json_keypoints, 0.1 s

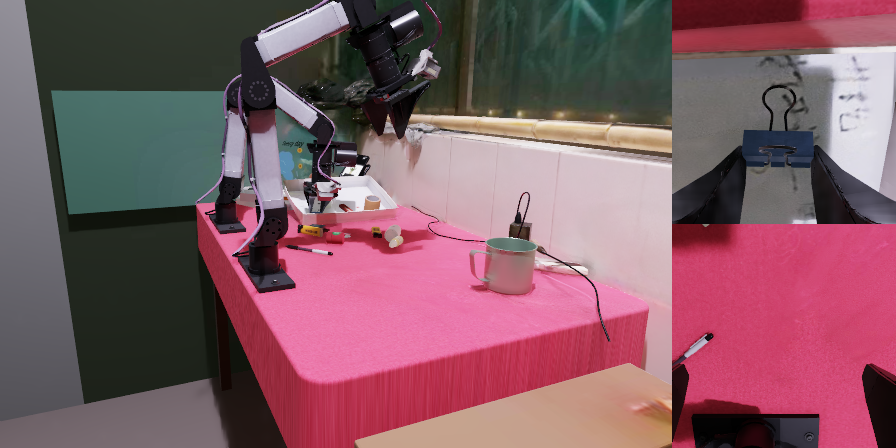R 273 -275 300, 45 0 -89, -1 -100 0, 87. L 262 166 33, -7 -2 -100, -99 10 7, 31. Camera -227 -1187 357, 37 90 -25, 93 -38 0
{"right": {"points": [218.5, -274.6, 406.6, 273.4, -221.3, 299.8, 272.5, -328.3, 299.5]}, "left": {"points": [271.4, 168.6, 153.1, 237.1, 168.4, 35.3, 287.8, 163.1, 31.7]}}

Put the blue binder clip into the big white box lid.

{"right": {"points": [218.4, -274.6, 406.7, 273.5, -221.3, 300.0, 272.6, -328.2, 299.7]}, "left": {"points": [267.3, 174.0, 139.1, 247.1, 175.7, 20.4, 266.9, 173.3, 18.7]}}
